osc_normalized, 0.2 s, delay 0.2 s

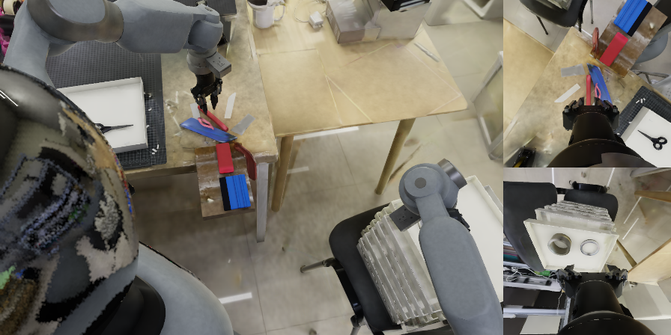R 586 -366 100, 48 -31 -82, 54 84 0, 101. L 593 324 40, -1 0 -100, -96 27 1, 30. Camera 9 -168 950, 45 26 -86, 51 -86 0

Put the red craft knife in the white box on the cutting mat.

[0.000, 0.000, 0.000, 0.000, 0.000, 0.000, -1.00, -0.002, -0.001, -0.042, 0.000, 0.000, 0.000, 0.51]
